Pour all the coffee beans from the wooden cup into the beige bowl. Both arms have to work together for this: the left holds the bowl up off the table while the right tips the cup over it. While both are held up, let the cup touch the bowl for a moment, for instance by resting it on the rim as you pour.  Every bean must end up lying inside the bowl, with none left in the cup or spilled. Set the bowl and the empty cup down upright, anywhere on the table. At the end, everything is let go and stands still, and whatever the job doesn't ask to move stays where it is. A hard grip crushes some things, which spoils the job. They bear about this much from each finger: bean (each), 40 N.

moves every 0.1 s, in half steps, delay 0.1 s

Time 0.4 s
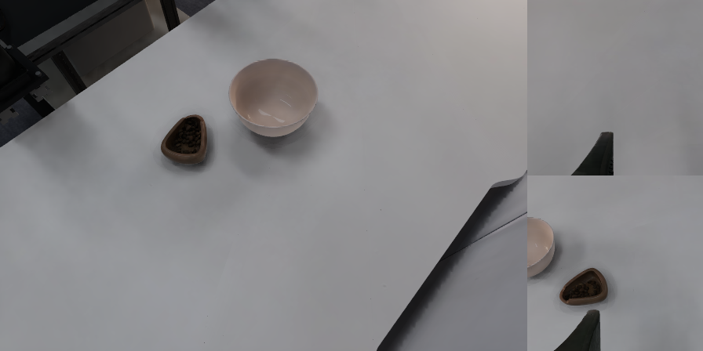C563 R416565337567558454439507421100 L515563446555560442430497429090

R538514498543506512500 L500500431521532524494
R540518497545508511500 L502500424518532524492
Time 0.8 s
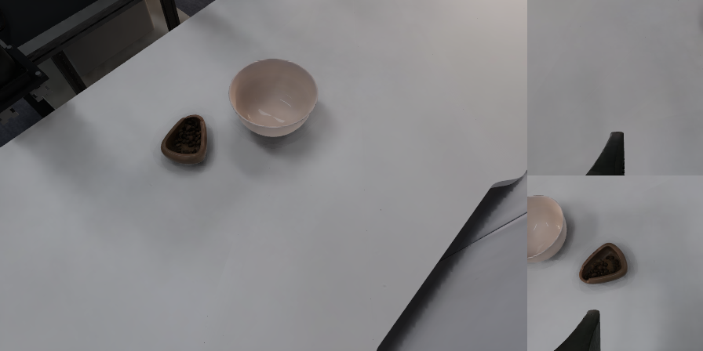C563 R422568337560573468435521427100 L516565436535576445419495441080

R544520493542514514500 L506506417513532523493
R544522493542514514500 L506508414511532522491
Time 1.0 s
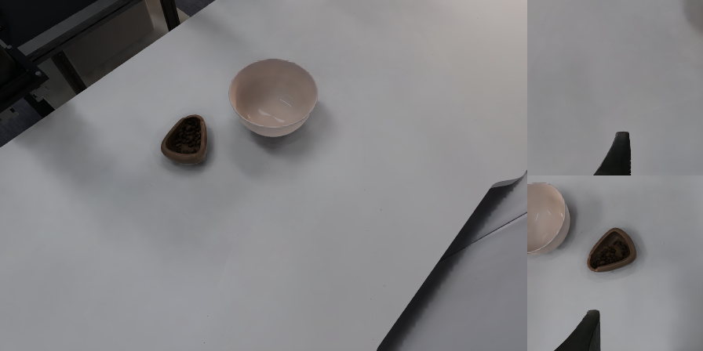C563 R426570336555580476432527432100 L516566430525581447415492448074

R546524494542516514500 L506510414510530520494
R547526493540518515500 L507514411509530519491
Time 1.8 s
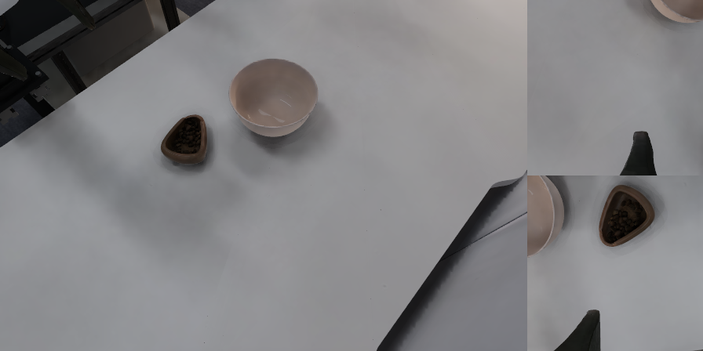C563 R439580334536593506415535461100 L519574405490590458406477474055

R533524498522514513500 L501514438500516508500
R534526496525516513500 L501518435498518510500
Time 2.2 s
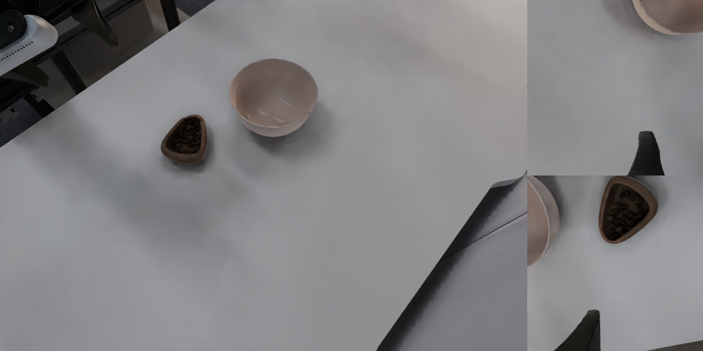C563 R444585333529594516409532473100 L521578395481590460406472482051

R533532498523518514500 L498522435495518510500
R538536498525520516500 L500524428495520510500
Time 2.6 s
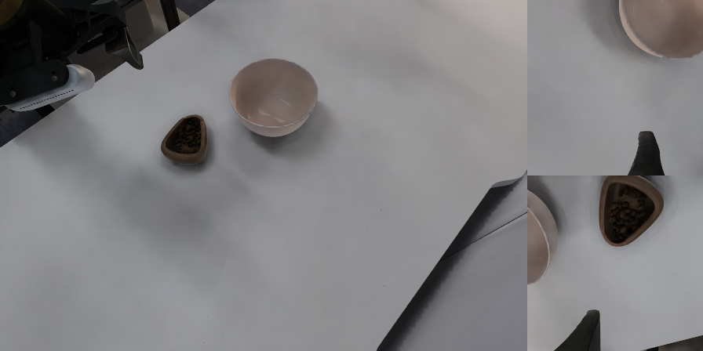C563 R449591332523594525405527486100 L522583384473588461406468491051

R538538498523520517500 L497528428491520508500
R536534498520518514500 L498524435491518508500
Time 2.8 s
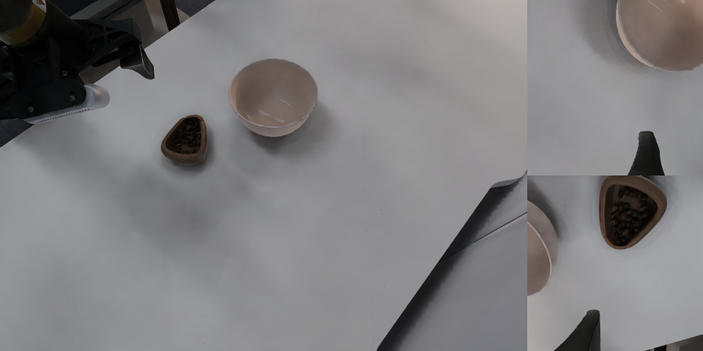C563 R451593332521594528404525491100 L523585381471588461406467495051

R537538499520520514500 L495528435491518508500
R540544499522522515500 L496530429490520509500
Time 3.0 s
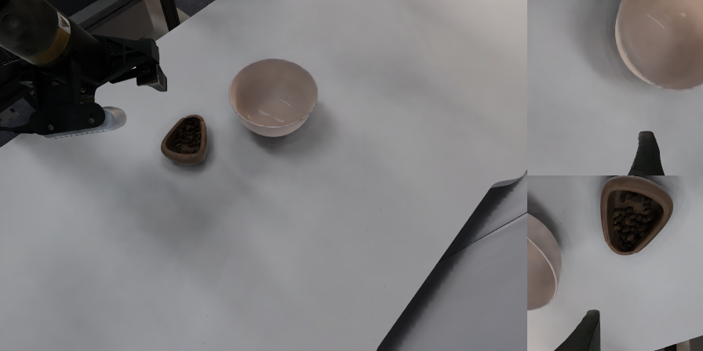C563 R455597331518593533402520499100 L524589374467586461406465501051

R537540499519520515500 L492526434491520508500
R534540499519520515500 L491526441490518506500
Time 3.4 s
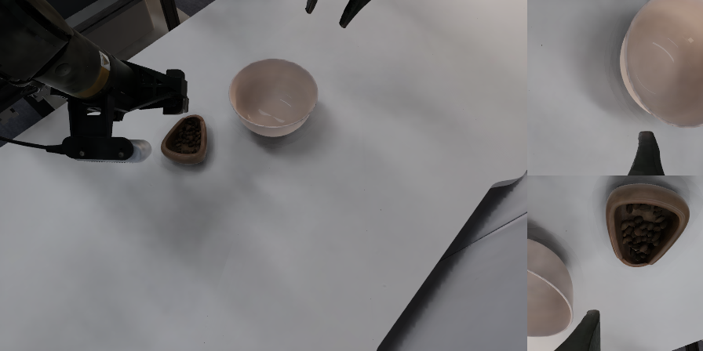C563 R460603330515591540401512510100 L525594365462584461408463510051

R521530503513514512500 L490516458491514505500
R517522504511510509500 L489510467494512505500
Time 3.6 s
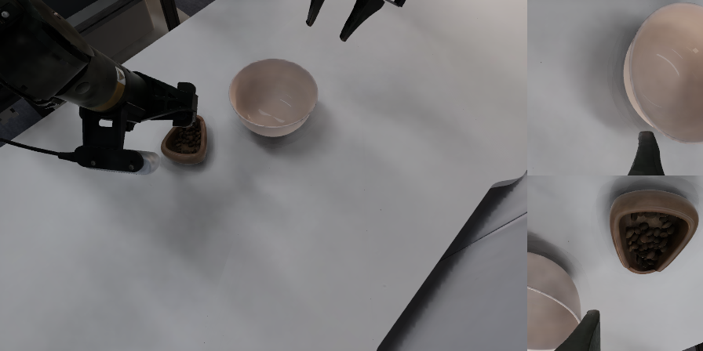C563 R463607330514589543402507516100 L526598360460582460409462514051

R512518505509508508500 L487508474494510505500
R511514506508506506500 L487506477494508505500
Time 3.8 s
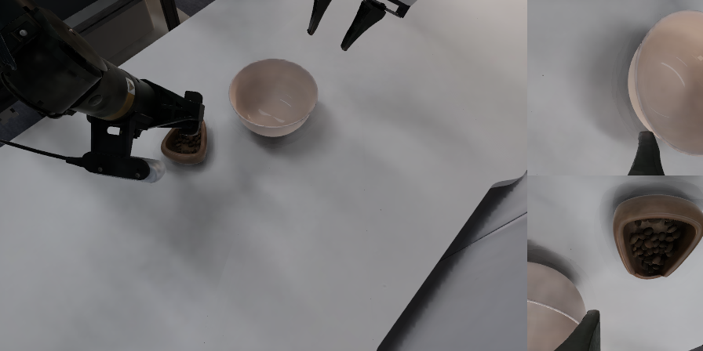C563 R464608330513589544402505519100 L526599358459582459409462517051

R508514506508506506500 L487504479494508505500
R508514506508506506500 L487504479494508505500
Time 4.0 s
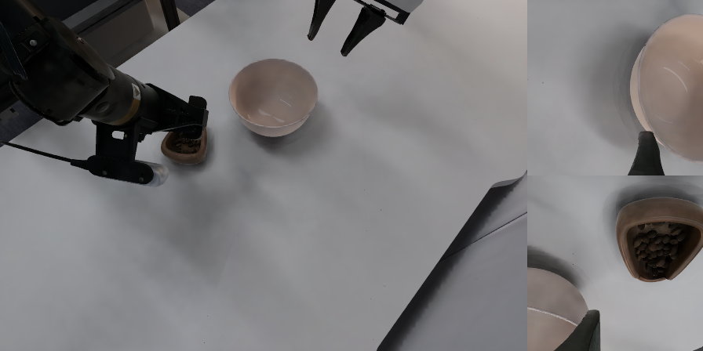C563 R465610329513588545402503521100 L526600356458581459409462519051

R508514506508504506500 L487502482496508504500
R508512506508504506500 L487502482496506504500
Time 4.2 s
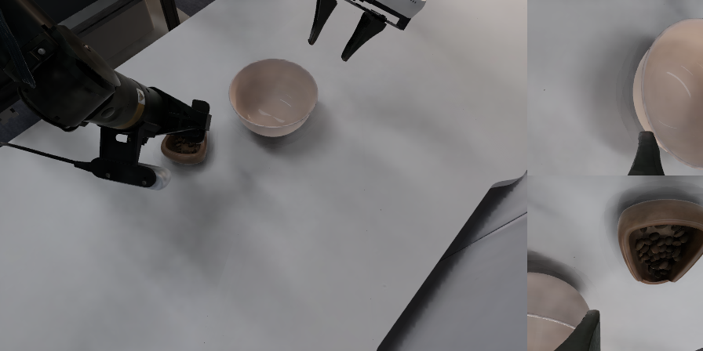C563 R466611329512588546403502523100 L526601355457580459410462520051

R505508506507504505500 L485500486496506504500
R502504509505502503500 L485496489496504504500
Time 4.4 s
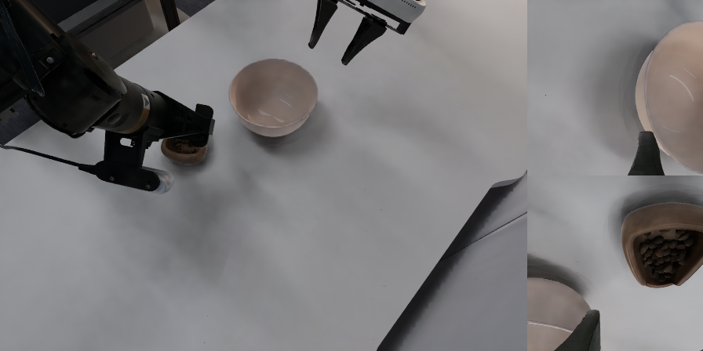C563 R467612329512588547403501524100 L526602354456580459410462521051

R498502510 L485494492498504504500
R498500510 L486494494
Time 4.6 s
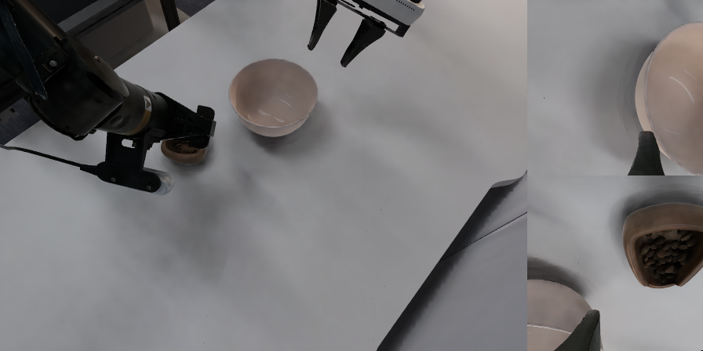C563 R467612329512587547403500525100 L526602353456580458410462522051

R497502508 L488494495
R497502508 L487494498
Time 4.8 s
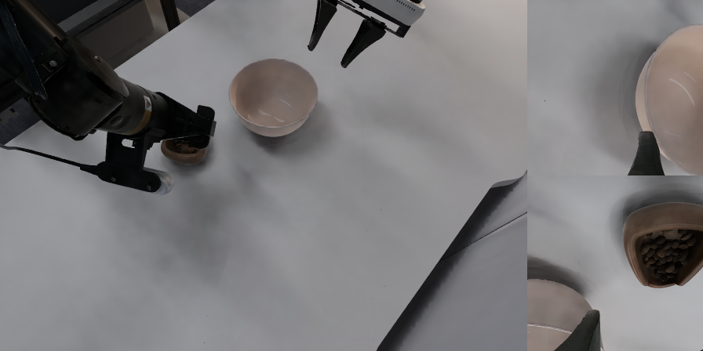C563 R467612329512587547403501525100 L526602353456580458410462522051

R498500507 L489496497
R497500505 L492496497
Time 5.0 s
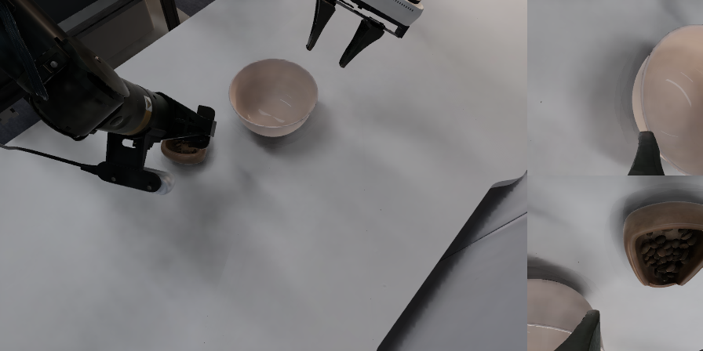C563 R467613329512587547403500525100 L525602353455579459411461523051

R498500504 L496498498
hold
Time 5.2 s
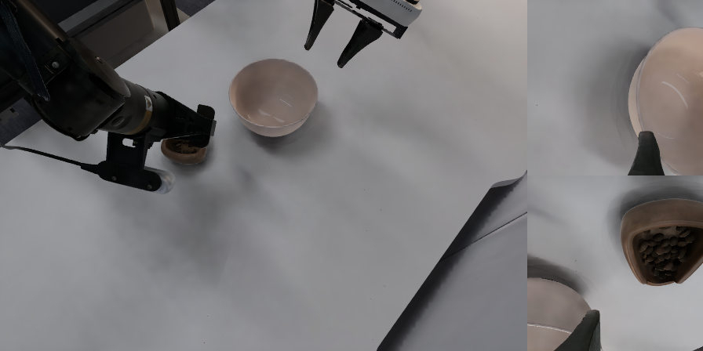C563 R467613330512587548403500525100 L524602353454579459411461523051

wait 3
R503520500 L497522484495496494500
R504540502500502500500 L495544470489494488500
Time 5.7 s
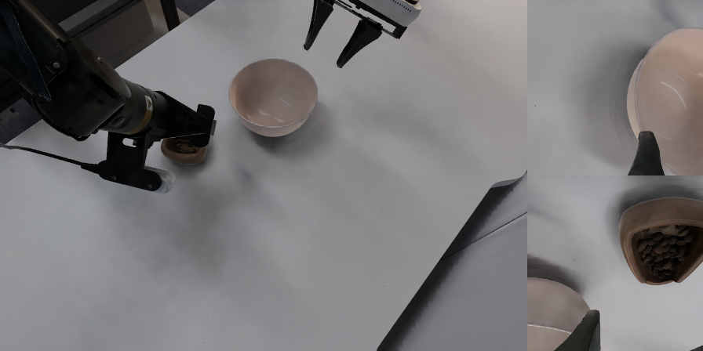C563 R467613330511587549403499525100 L524602353454579459411461523051

R504556502 L494564460487490482500
R504560502497502500500 L498572462488488481500
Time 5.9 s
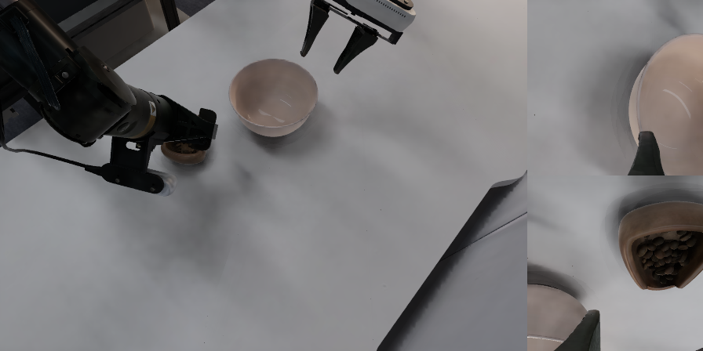C563 R467615331511586550403498525100 L523603351455578457411462524051

R504554502 L502566469491488481500
R503540500 L507548478492492485500
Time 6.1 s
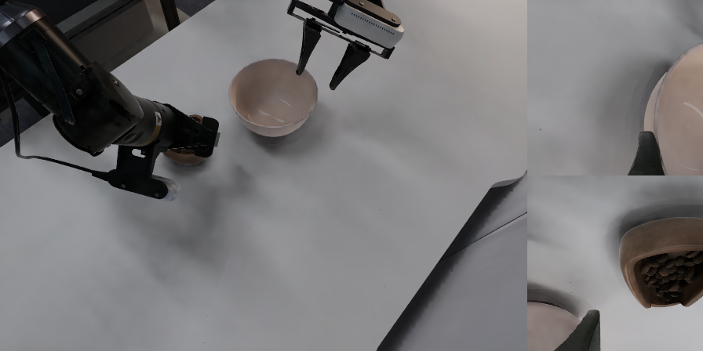C563 R467621331511586550404497526100 L522611347461579453408468522051

R501536499 L505538485495494488489
R500534497 L505534490498498494489
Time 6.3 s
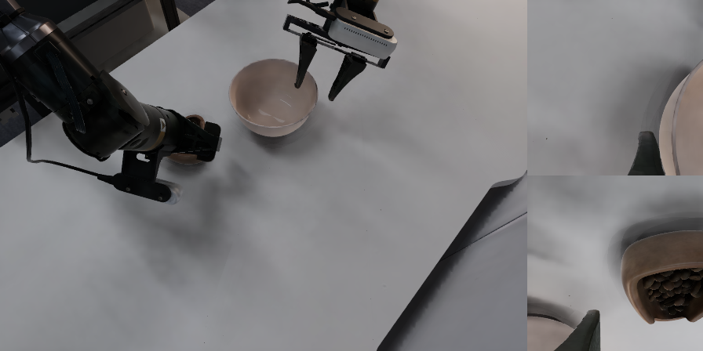C563 R467623331511586549404497527100 L522614345465579451407471521051

R500534497 L502532493499498496495
R499528496 L502530496
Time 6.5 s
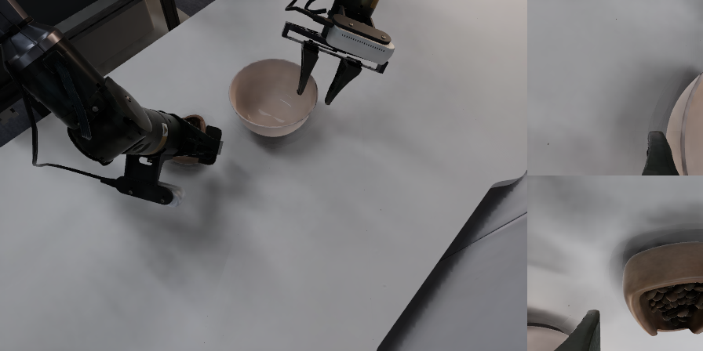C563 R468626332511586549404497527100 L521616344465579450406472520040

R499524496 L503524495
R499522496 L502522496499500496490
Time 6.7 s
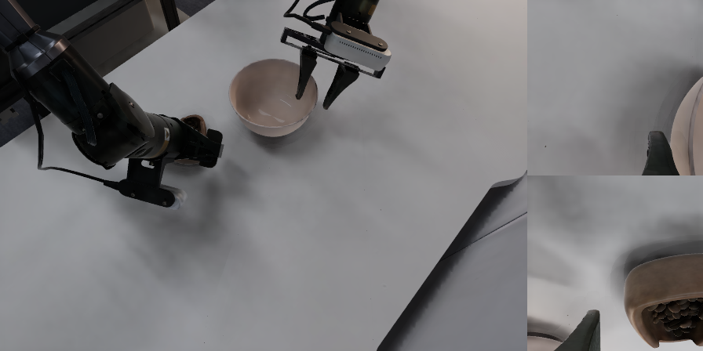C563 R468628332511586549404497526100 L521618344466579450406472520040

R499522496 L502522496500500497490
R497522497 L503522495500498497494
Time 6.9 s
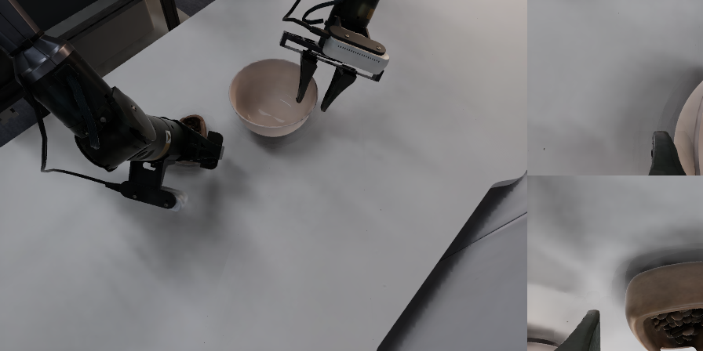C563 R468630332511586549404497526100 L521620344465579450406472520033

R497518497 L506516495
R497512497499500499489 L507508493498498494488
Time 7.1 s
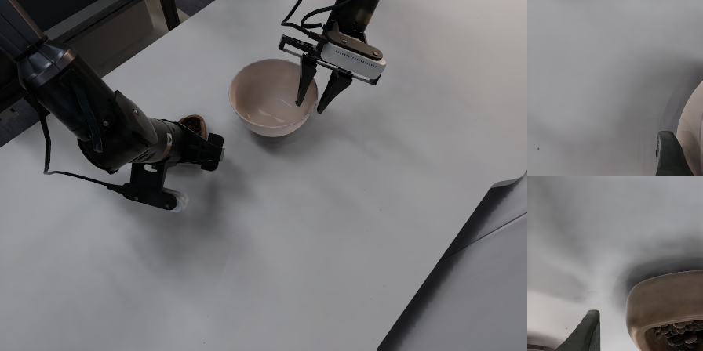C563 R468631332511586549404497526100 L520622344465580451406471520030

R499508496499500499489 L509502495498500494488
R499506496497500500495 L507500496498500494494
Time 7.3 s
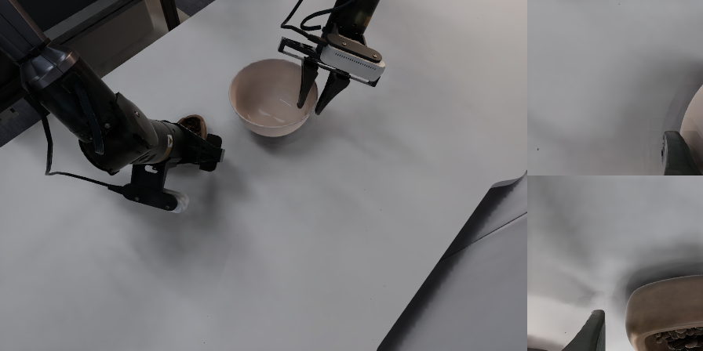C563 R468632332511586550404497526092 L520622344465580451406471520022

R498506494 L507500496
R498504494 L507500496
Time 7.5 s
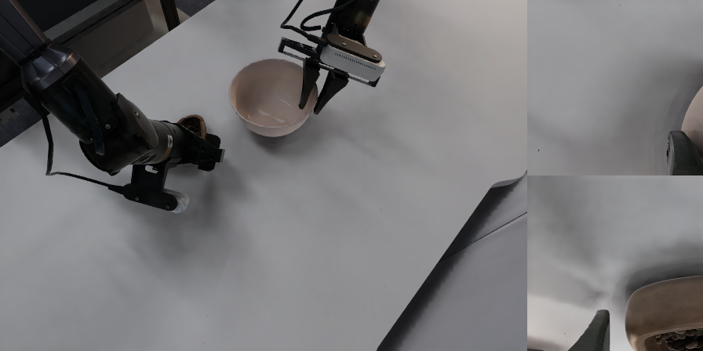C563 R468632332511586550404497527090 L520622344465580450406472520019

R498504494 L506500498
R497504497499500499460 L504500499500500497481
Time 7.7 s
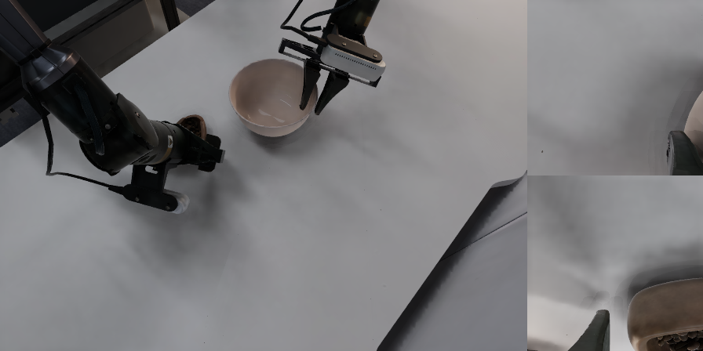C563 R468632332511586549404497527090 L521623343466580450406473520019

R496502498499500499460 L503500500499500499481
R497500500500498500460 L500500500500500500495
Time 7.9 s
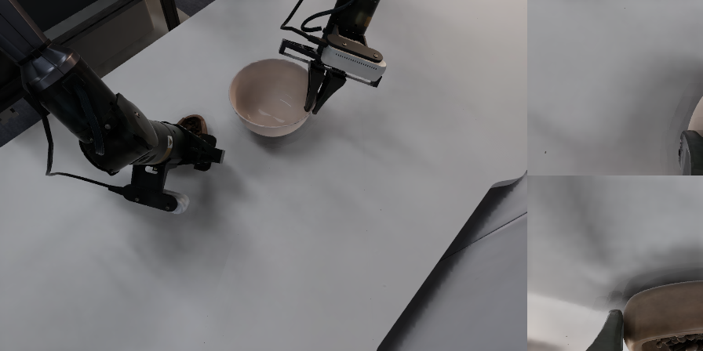C563 R468632331511587549404498527076 L521623343467580450406473520005

R497500500500500500460
R497500500500500500460
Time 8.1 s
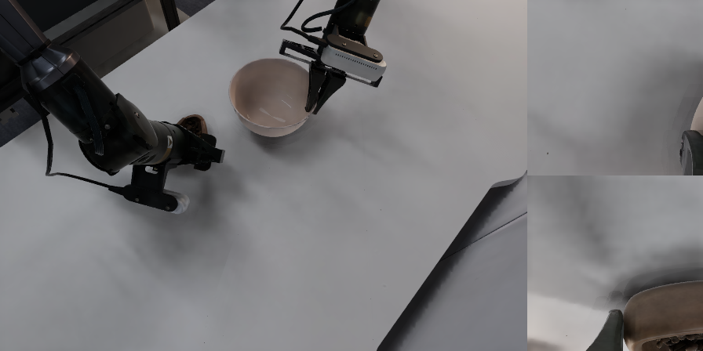C563 R468632332512586549404498526076 L521623343467580449406474520004

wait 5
R500484500 L500484500
R500468500 L500468500
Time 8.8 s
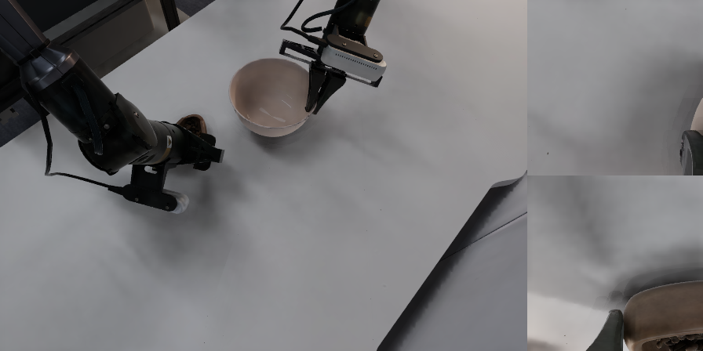C563 R467632332511586549404498526076 L521623343467580450406474520004

R497440503493494501490 L486462496500496500497
R494416505489490502490 L472458493499494501497
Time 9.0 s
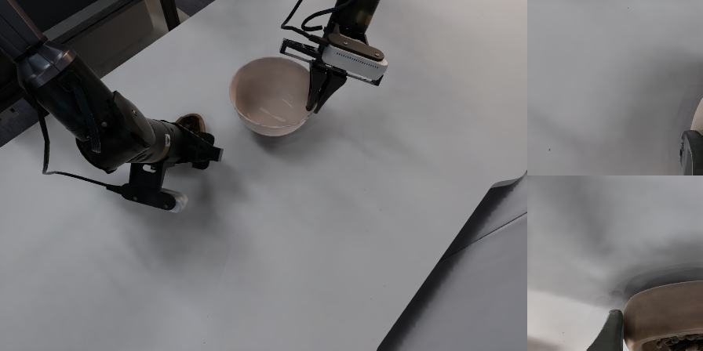C563 R467631331511587548403498526076 L522621343468580450405474519004

R491418508488488505490 L465466494499494501497
R489416512486488505490 L463476495500492500497
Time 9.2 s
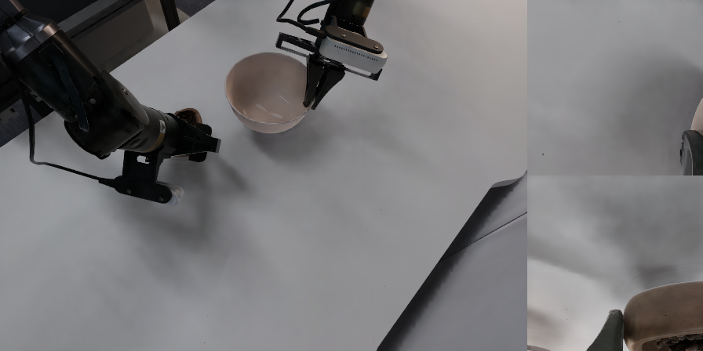C563 R467624331510589545403499523076 L519618342468580449405474518004

R488412511483488505490 L465480497501488499497
R491414508481490503490 L470480497501488499497
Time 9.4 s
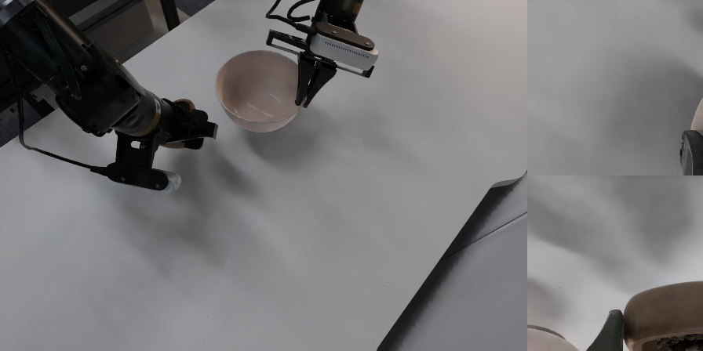C563 R465618332507591541402499520076 L516616342469580448405474516004

R495412507479494503490 L475484499501488499497
R500408503475496499490 L479488500501486499497
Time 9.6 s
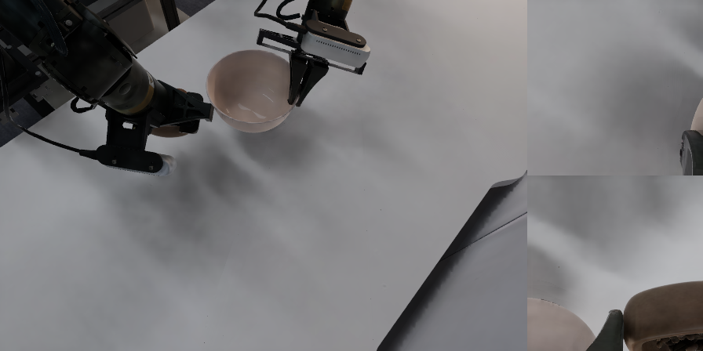C563 R465614332506592538402499518076 L514615341471580448404474513004

R506414500476498497490 L483490502501486499497
R516412497472500493490 L472484501500486497497
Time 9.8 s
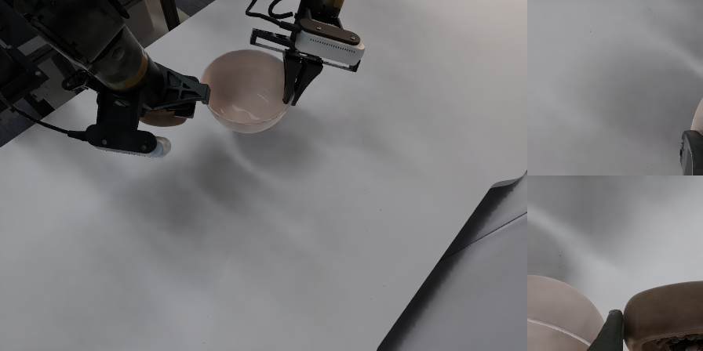C563 R464606333505595530401500516076 L511615341473581448404474509004

R523412496469504490490 L462480502500488497497
R521426497475504490490 L466480501499492499497
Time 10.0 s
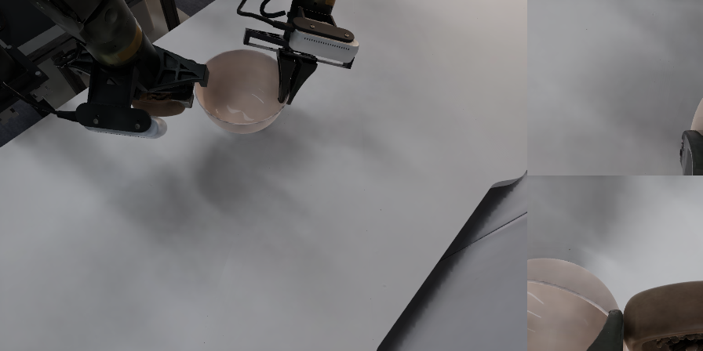C563 R465600332506597523401503515076 L509614341475581447403474505004

R526432496474506491490 L457466500495494497497
R530434495471508491490 L449452500492494497497
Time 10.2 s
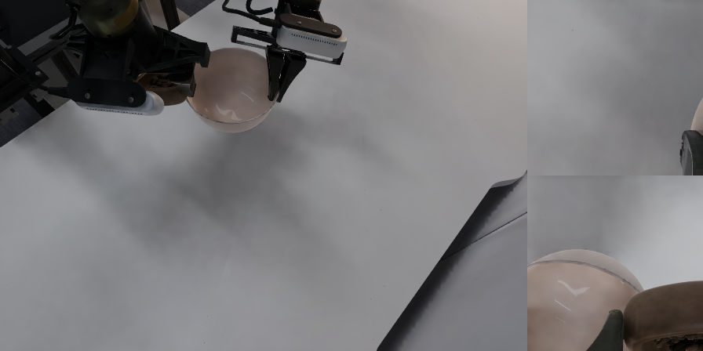C563 R467595332509598516401506515076 L505612341477581447403475504004

R526446496475508493490 L458454498492494497497
R519460497483506493490 L473464497493496498497
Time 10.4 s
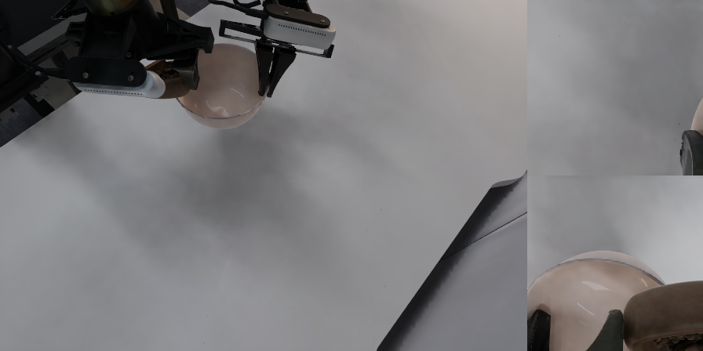C563 R469591332510599508402509516076 L501609341478580445403476503004

R511472498490504495490 L490476498
R510476499492502497490 L497480500496498498497
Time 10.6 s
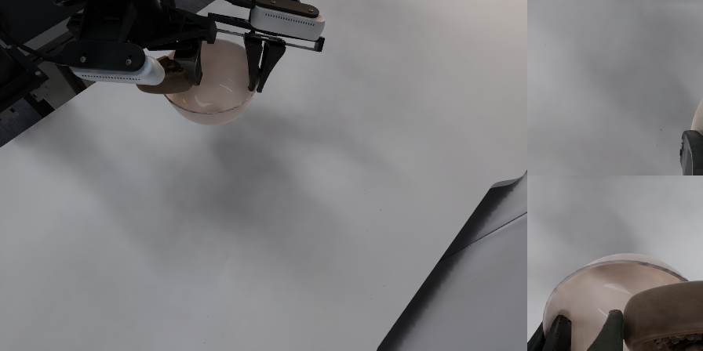C563 R469590332511599504402510517076 L498606341479580443403476503004

R510474499492502497490 L494480500
R510474499493502495490 L493480498495498497497
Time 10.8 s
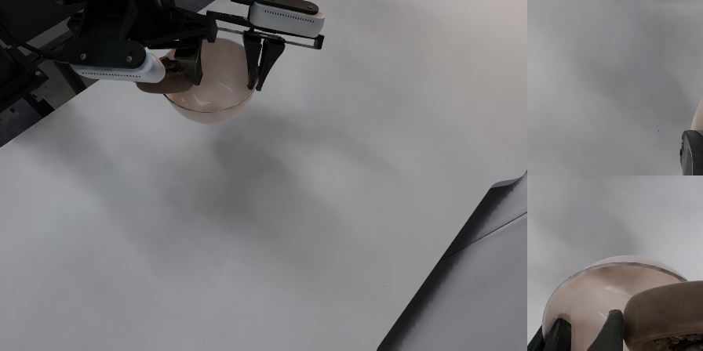C563 R470590332511599502402510517076 L498605341479579443403476502004

R508476500496502496490 L496486498
R508478500 L500490500
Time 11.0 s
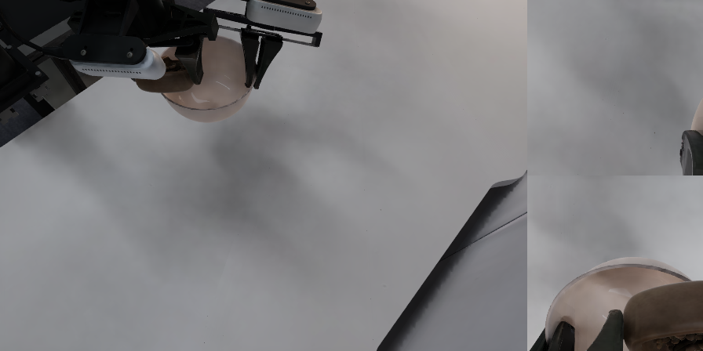C563 R470589331511599501402510517076 L497604341479579442403476502004

R508478500 L503494500
R508478500 L503494500
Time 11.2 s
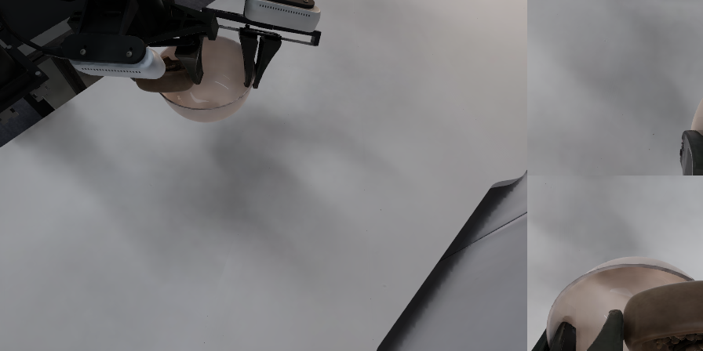C563 R470589331511599501402510517076 L497604341480579442403476502004

R508480500 L503492500
R506484500 L503492500
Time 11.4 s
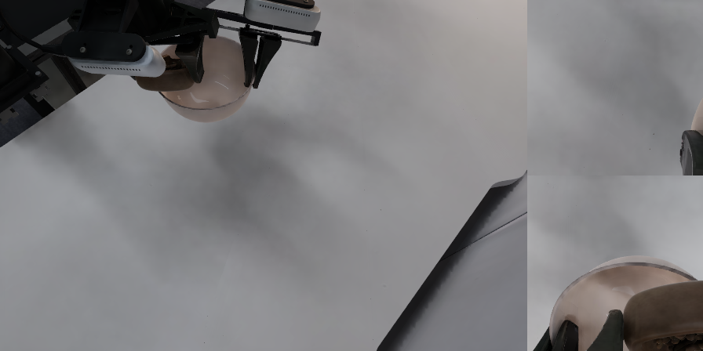C563 R470589331511599501402511517076 L497604341480579442403476502004

R503490500 L503494500
R500496500
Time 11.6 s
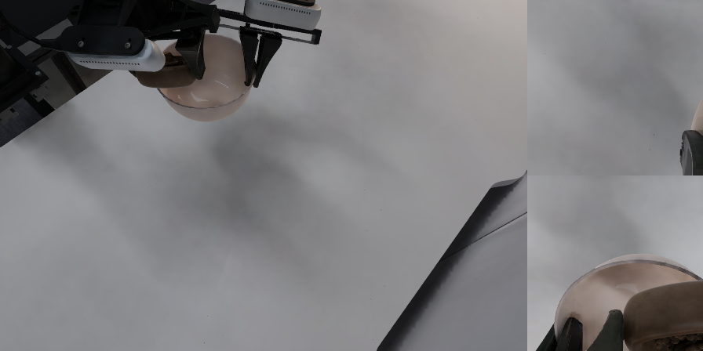C563 R471587331512599500402512517076 L497603341480578441403477502004

hold
hold
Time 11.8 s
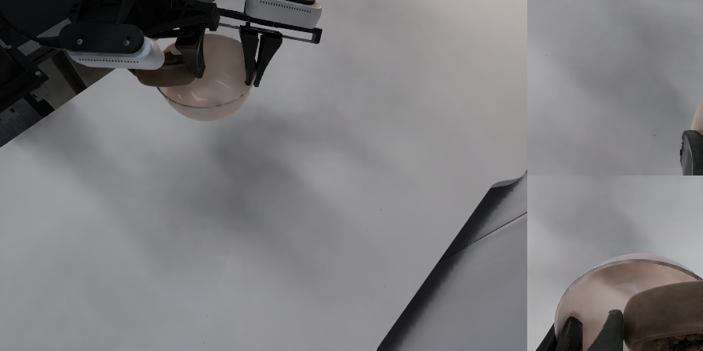C563 R471587331513599500402512517076 L497603341480578441403477502004

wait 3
R503498497496494501490 L499502501501498501497
R504496496492490500490 L497502500501498504497
R508490491483478499490 L496504501504494507497
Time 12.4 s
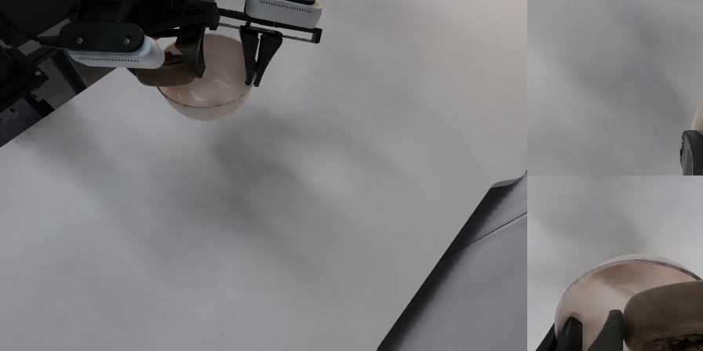C563 R471586331513599499402512517076 L497603341480578441403477502004

R512486487477470499490 L494504502504492510497
R519482486473464497490 L493506504505490514497
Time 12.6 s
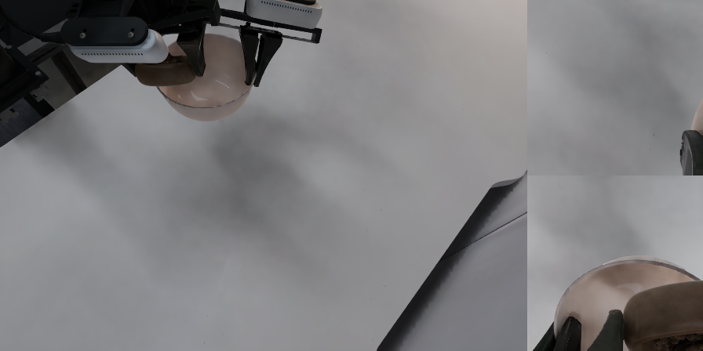C563 R471586331512599495401513511076 L497603341480578441403476500004

R522482486472462496490 L493508504505490514497
R525484489473460494490 L496508504505488514497
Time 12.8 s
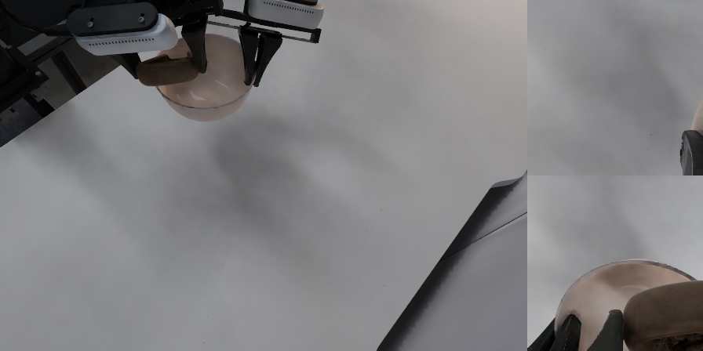C563 R472585330513599489401513500076 L497603341480578441404473497004

R532484490474458489490 L498510504505488514497
R534486493475458487490 L501508504505488512497
